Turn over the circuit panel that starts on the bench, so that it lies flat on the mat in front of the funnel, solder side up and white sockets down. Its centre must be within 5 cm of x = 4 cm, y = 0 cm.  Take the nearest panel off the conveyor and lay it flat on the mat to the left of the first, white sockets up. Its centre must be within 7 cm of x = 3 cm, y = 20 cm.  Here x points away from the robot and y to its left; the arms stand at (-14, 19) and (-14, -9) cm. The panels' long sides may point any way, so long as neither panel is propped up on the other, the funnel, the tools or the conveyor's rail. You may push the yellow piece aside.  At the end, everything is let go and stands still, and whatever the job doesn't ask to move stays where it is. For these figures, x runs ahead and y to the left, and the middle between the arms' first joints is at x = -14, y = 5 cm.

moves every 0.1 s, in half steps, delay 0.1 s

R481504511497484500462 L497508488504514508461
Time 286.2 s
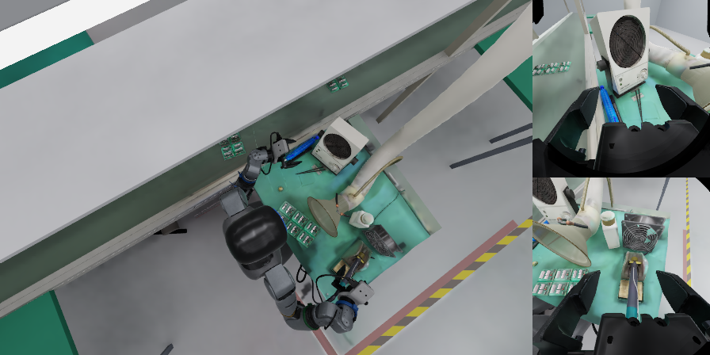C578 R581725214548560564578505437082e528721180 L536726326593529523524499403082e478740290

R464510523494468498462 L492518475508528516461
R452512531493456497477 L491522467508536522474
R448508536494450495495 L492522463508538522493
R448508536494450495500e479482478 L492522463508538522500
R446510536494450495500e480476477 L492524463508540522500
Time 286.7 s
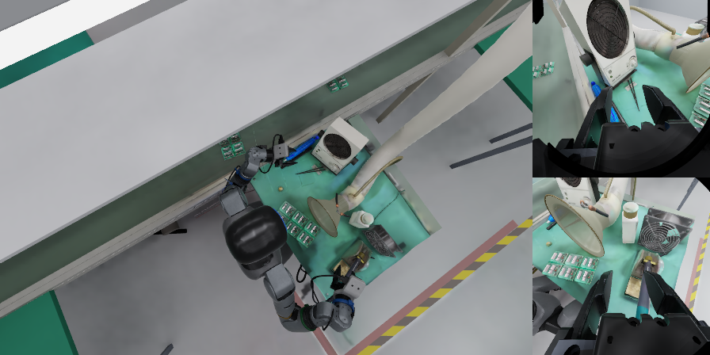C578 R572728219529563572592502461045e525720178 L533731319591542503500507400043e472737294

R446508539495450496500 L490522464508540522500
R449506538495450496500 L489522466508538522500
R447508534494450498500 L488524467508538522500
R444512532494450498500 L488524467508538522500e468466533
R445514533494452498500e502470484 L486526466508538522500e468462533
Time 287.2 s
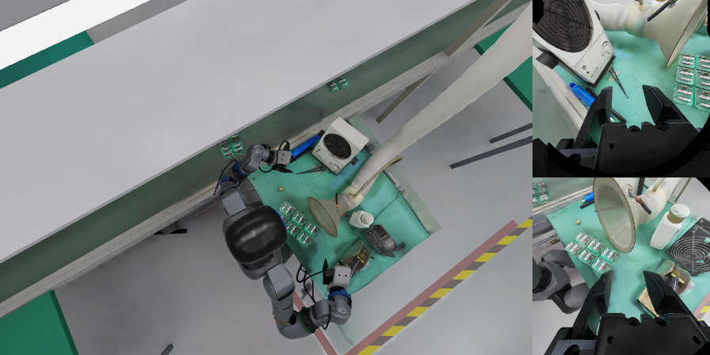C578 R561730226504566575600498496044e523717175 L531736312579558480468511406043e467733300

R447518534493452497500e509464482 L487526462507538521500
R448524540494452498500 L487532459508538519500
R449528544497452498500 L484538459509538520500
R451538545496452499500 L481544457509538520500e488472521
R454546545493452497500e542482508 L481548457510536523500e491470524
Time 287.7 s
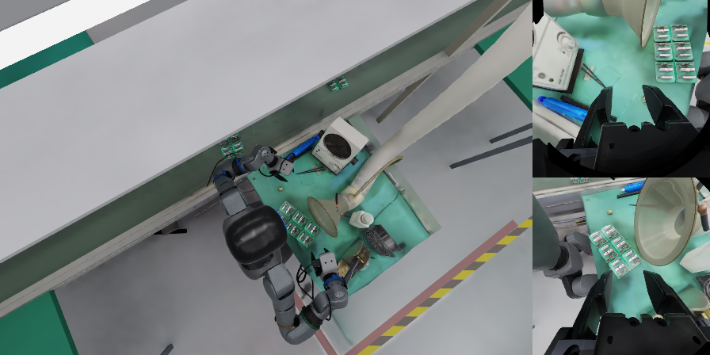C578 R549736235478570568594498533044e528713174 L528744302559571463440509421043e463727305

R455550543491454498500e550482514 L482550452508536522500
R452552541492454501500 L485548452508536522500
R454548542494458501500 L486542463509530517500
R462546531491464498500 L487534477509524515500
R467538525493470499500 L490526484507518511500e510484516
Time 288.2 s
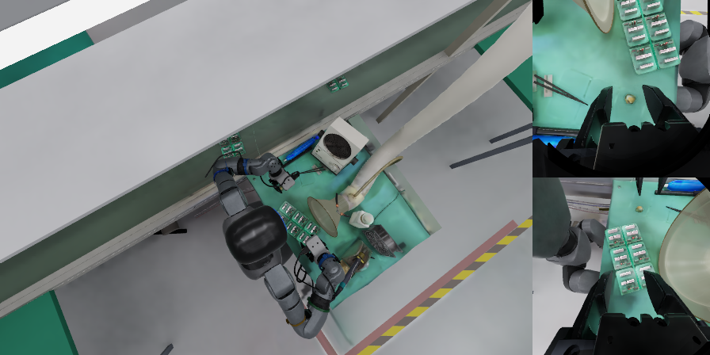C578 R540746244459574553578498563044e537713179 L524754291536581453420500440043e464723309

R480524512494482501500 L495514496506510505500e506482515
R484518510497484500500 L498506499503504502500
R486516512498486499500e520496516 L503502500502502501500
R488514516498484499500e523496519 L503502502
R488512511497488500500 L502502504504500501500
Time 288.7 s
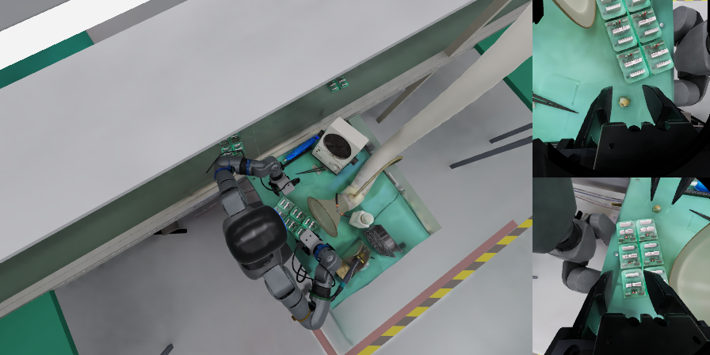C578 R537751247453576545569499572044e542715184 L522757289529583452416498446043e465721310

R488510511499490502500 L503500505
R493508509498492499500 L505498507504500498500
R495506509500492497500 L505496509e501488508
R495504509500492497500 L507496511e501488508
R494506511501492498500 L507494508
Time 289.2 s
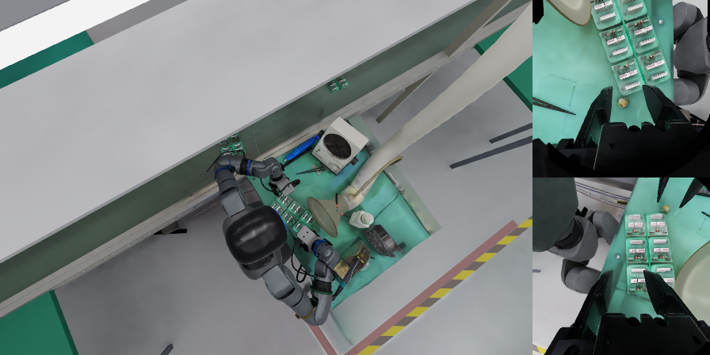C578 R535752249450576542565501576044e544715186 L522758289528584453416498446043e466721311

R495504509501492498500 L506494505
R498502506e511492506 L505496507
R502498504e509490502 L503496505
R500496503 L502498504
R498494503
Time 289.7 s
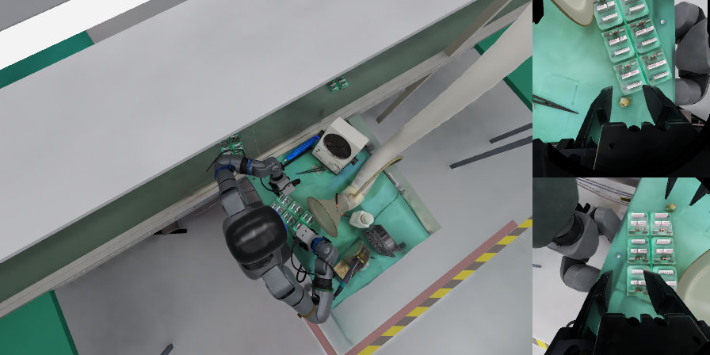C578 R534754249449577539562501579044e545715188 L523757289529584454416499446043e466720311

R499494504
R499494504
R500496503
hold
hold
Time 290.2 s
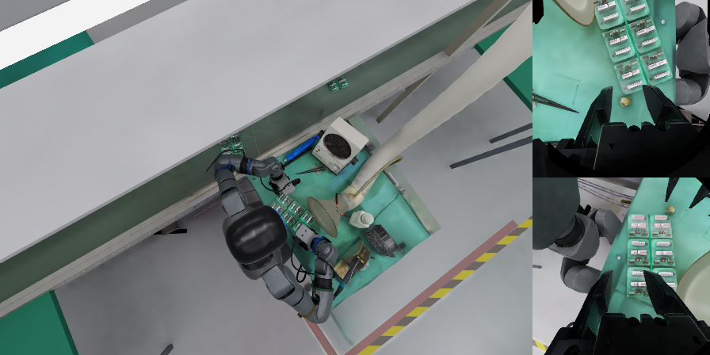C578 R534753250449576539561501579044e546716189 L523757289529584454416499446043e466720311

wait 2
R490504525500502500500 L499514504500502500489
R477510551 L498526506500502500489
R467520561497504500500 L495536509500500503490
R469530555494506498500 L495536506502500501495
R480542535494504498500 L496530505502500501483
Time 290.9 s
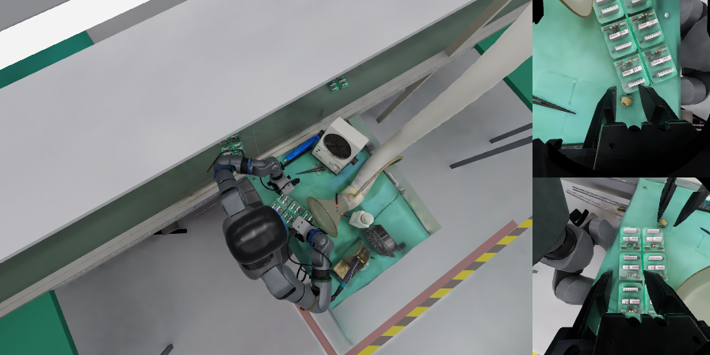C578 R529754261448575541563500578044e547720195 L522761291529584453416499446030e465721311

R491552518495502496500 L496524502500500500485
R499550504 L495516506500500500490
R499540502 L491512508
R500528500 L485506522
R498522499 L482504532
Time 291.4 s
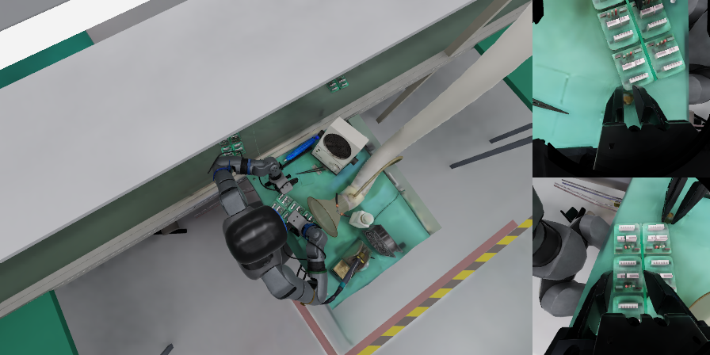C578 R528762263450576541564501577044e546723200 L521764292529584454416499446014e464721310

R498516499 L476502543
R497516500 L472502544
R497512500 L478502534
R496510499498500499492 L481502531
R497508498498498499492 L484498526
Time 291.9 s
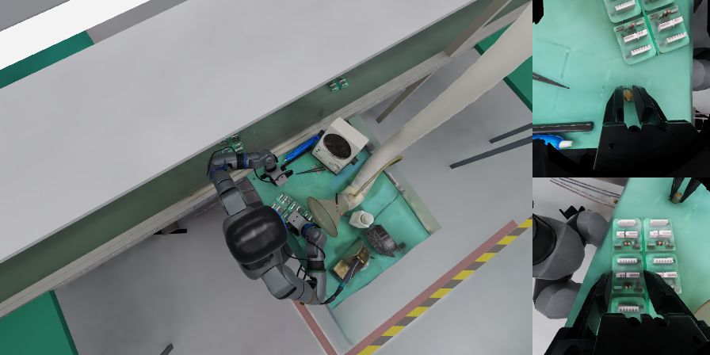C578 R528765263450576541564501577041e545724200 L517765301529584455416500446014e460718310

R498508499 L482500529
R498506499 L487502520
R497506500 L486504517
R497504500 L486504517
R497504500 L486504517
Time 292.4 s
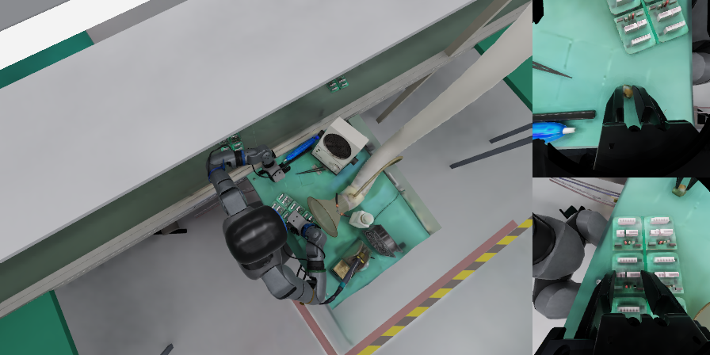C578 R528765263450576540564501577037e545724200 L515764305530583454415501447014e459716311

R498504499500500500463 L488504511
R498504499500500500463 L491504508
R498502499500500500468 L492504504
R498502499500500500468 L492506504
R498502499500500500468 L492506504
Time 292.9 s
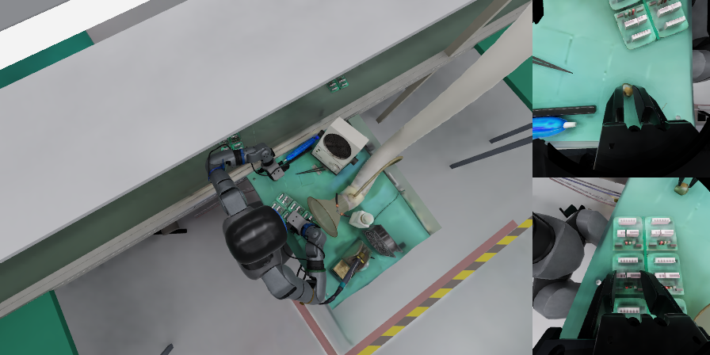C578 R528765263450577540563500578033e545724200 L514764306530584454416501446014e458716311

L494500501
R498500499 L496496499
L498492496
R498498499 L502490491
L505488491
L505492494
L504494495
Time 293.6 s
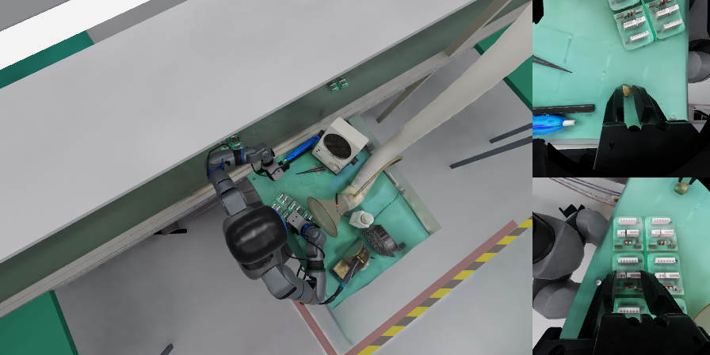C578 R528765263450577540563500577033e545724200 L514763305529584455416499445014e458715311

L502496497
L502496497
L502498497
L502498497
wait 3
R499494502500506500490
R496492502500512500490
R492494501500520500490
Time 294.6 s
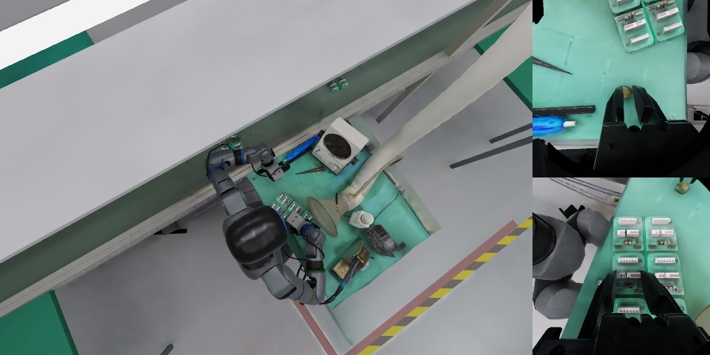C578 R527765263451577541565501576033e544725199 L514763305529584454416499446014e458715311

R489496501501528498490
R484496500501530498490
R486496502502530497490
R490496503502526497490 L502490497491500495519
R493496505501520498490 L502480491482498488519
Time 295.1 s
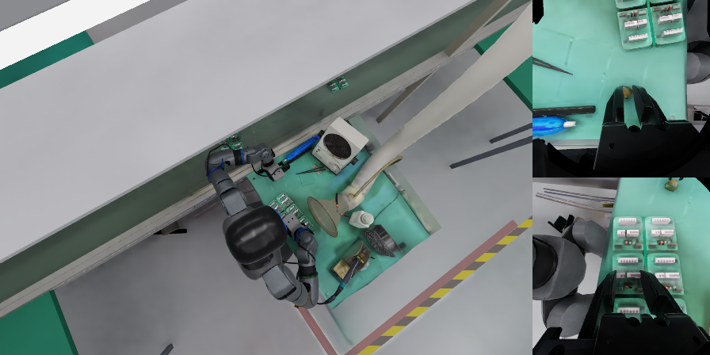C578 R523765262460577550580502561033e539727195 L514762304530583453416500446021e457715311

R499488502502510494490 L502474491475494483511
R502478494505504491490 L502472491474494482500
R512476484512500482490 L505470491475494480500e488494496
R522478479517498472490 L503470490477496481500e490492497
R530476478523496465490 L503470490475496483500
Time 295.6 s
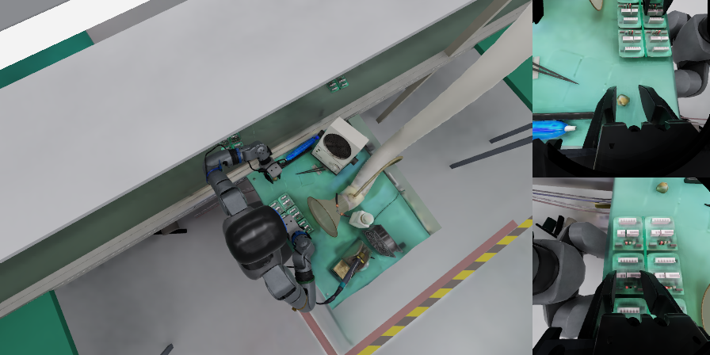C578 R525762259469578555582492557033e537725190 L514756302541568440418500443032e455716309

R532474482527494463490 L505470491474494482500
R533474481528494461490 L503470490474494482500
R534472483530494460490 L500470490474494482500
R535472482530492460490 L500470490475494483500
R534472483530492460490 L502470491475494483500
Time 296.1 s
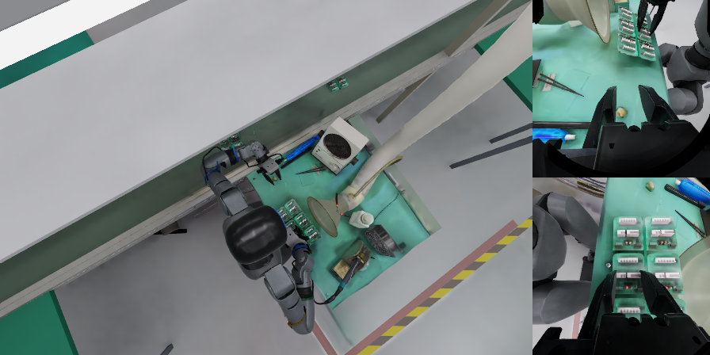C578 R532758252489573567574461555033e533715178 L515750299553549430420500440032e453717307

R532472485530492460490e472456465 L503470490475494483500e494498498
R531470487528492461490e474462472 L503472487475494483500e494498498
R529464495528492458490 L505474478474496484500
R526462500527490460490 L508476473474496484500
R521462506527490460490 L511476468476496486500
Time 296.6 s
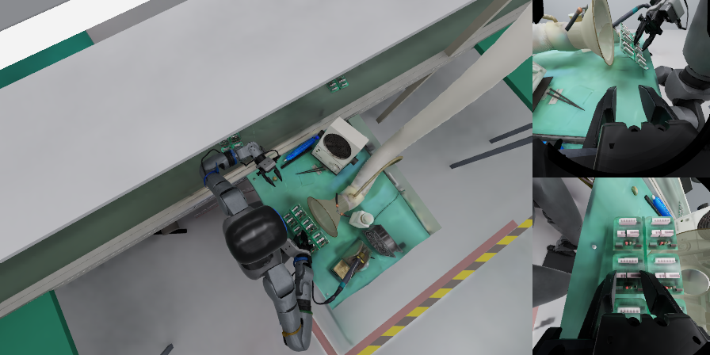C578 R538752249505559580555431547033e528706171 L517744296560528425422500437032e452719305

R519464505526490462490 L513476462477496487500
R517466504524490463490 L514476460478496485500
R516466502524490463490 L514478460479496488500
R516466500524490463490 L514478460479498488500
R516466500524490463490 L514478457477498487500
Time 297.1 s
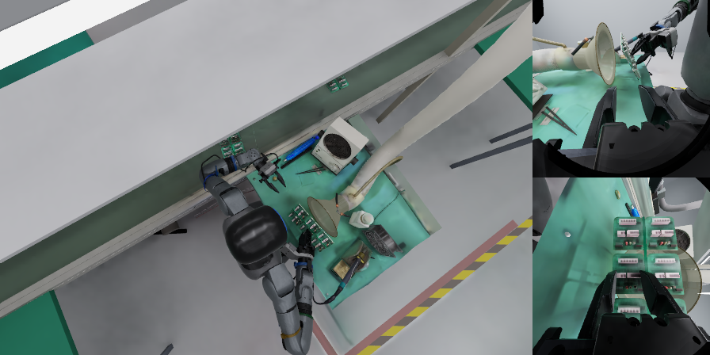C578 R543744250513540591530411535033e527703170 L520738288565509425424499434032e451722302

R511480499514494476490 L508486471485498493500
R508482499513496480490 L506488474487498494500
R508482499513496480490 L506488474487500494500
R508482499515496478490 L507488472485500493500
R506488499508496486490e490508500 L503494480490500497500
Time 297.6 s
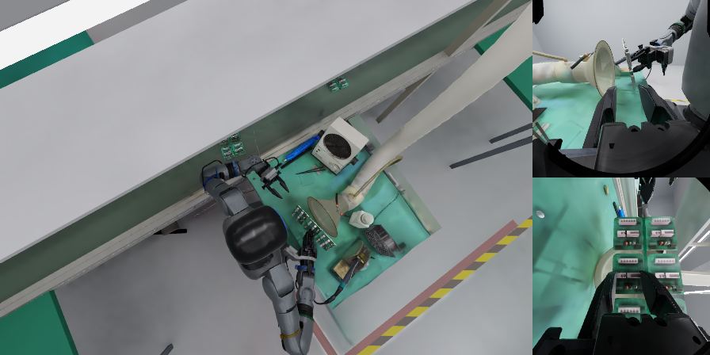C578 R545739251514526596511404524033e527703170 L523735283567497426426497433032e451725299

R506490499508498486490 L504494483493500497500
R507490498508498486490 L504494483493500497500
R507490498508498486490 L504494483491500495500
R507490498507496488490 L502494484493500497500
R507490498507498488490 L502496484493502497500
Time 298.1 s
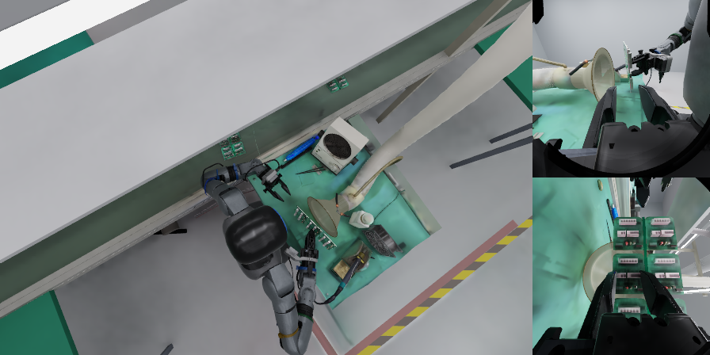C578 R546736251514518597501402518033e526704170 L524733280568490427427497432032e452727297

R507492498507498488490 L501496483494502498500
R507492498509498489490 L501496483494502498500
R504496498505500494490 L500498487
L499502489
L498504493
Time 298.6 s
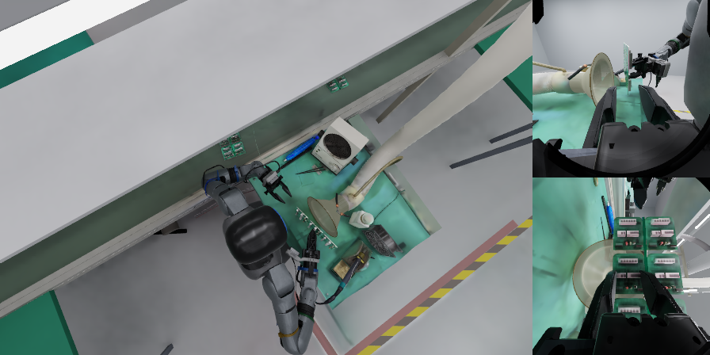C578 R547734251513513598494401514033e526705170 L525732279567487427426497432032e452728297

L498504493
L498504493
L498504493
L498504493
L498502496
hold
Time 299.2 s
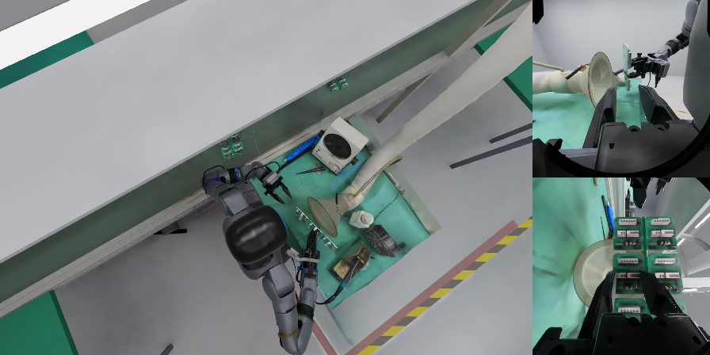C578 R547734251514513598494401514033e526705170 L525732278567487427426496433032e452728296

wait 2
L512496489
L523494477
L532492469501502498500
L531494468504502498500
L520498478
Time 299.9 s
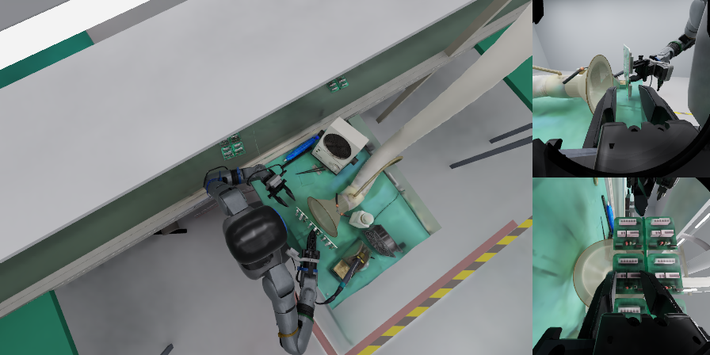C578 R547734251514513598494401514033e525705170 L529730274567486427426498433032e454730296

L516500480
L517498482
L516496480
L514498483
L510500487
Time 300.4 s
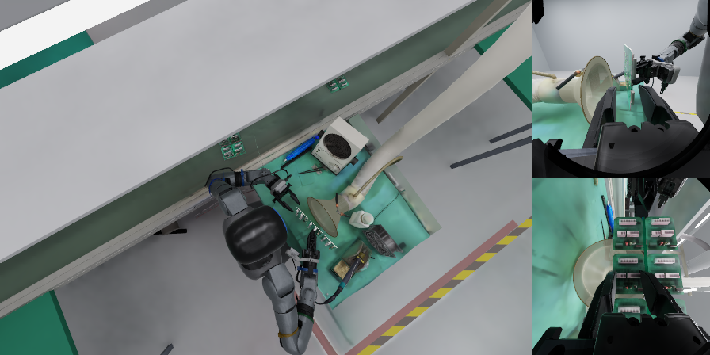C578 R547734251514513598494401514033e525705170 L533730270567487427426498433032e457731296

L510500487
L510498487
L510496487
L507498491
L506498492
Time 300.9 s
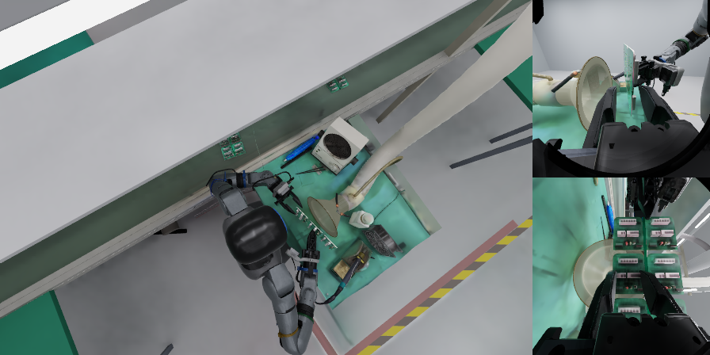C578 R547734251514513598494401514033e525705170 L535730268567487427426498433032e459732296

L504498495500500500469
L502498497500500500469
L500498497500502500482
L503500502
hold
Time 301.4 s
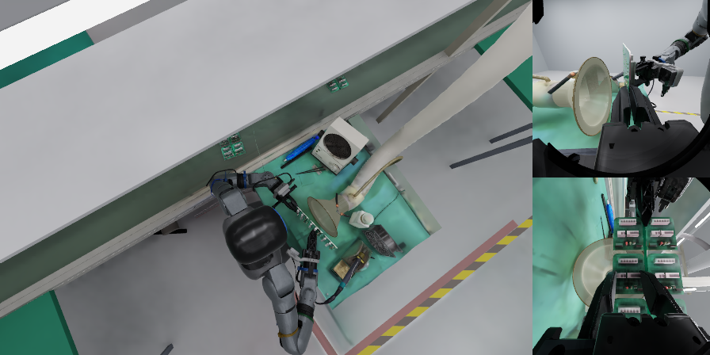C578 R547734251515512598494401513033e525705170 L535730267566487426425498434003e459733296

hold
hold
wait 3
R498500499500498500515
R498500499500498500515
R500500500500500500512
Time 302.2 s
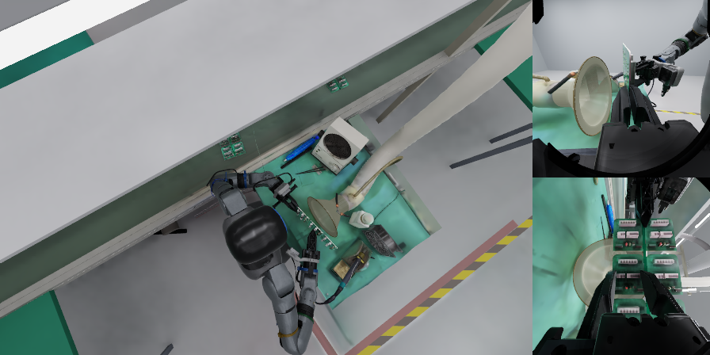C578 R546734251512512599495401513046e525705170 L536731268567489427426497433003e459733296

R508500499 L497494495
R508500499 L497494495
L498496496
L497498498
R497496472
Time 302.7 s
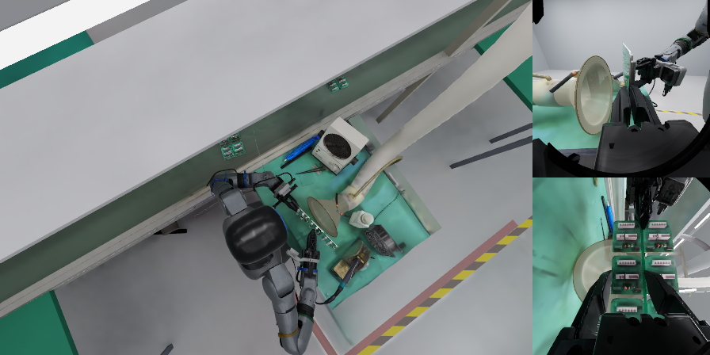C578 R547734251514512598494401513047e525702170 L535730267566488426426498433003e459733296

R492492443
R496480425
R502468427
R507470449505500497500
R515462453507500495500 L497504500509500492498
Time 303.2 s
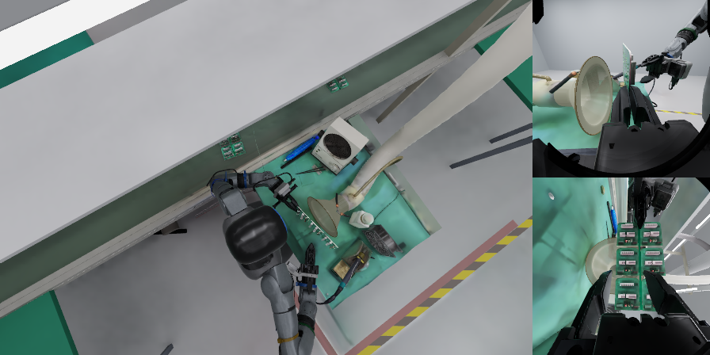C578 R545732236513515598495401516047e524689168 L535730267566488426426498433003e459733296

R518454445505502497500 L496506499518502487498
R518456443 L496510502522502485498
R524448445506502492500 L495512503525502484498
R523446439506500492500 L493512505531502481498
R515460446 L496510505525502484498
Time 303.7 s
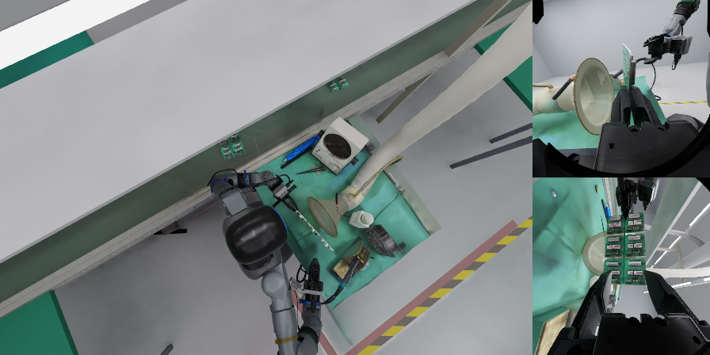C578 R547723224514512598495401513047e522679169 L534732267563492423425517437003e460733296

R511474460 L496512505529502482498
R509482469 L495514506532502479498
R507490478 L493516505537502476498
R506496487 L493516505538504474498
R505500491 L495514503538504474498
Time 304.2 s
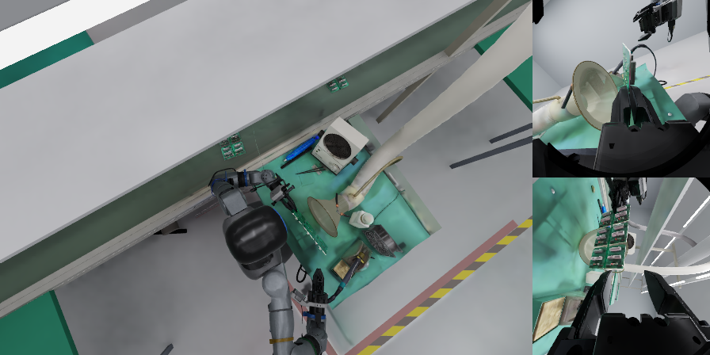C578 R548719219512511599494401512047e519676169 L532734267560502420428543446003e460733297

R505502491 L496514505538504474498
R505502491 L498514503536506475498
R503502493 L500514503534508473498
R502502494 L502516501532508472498
R501502496 L501516498534508471498
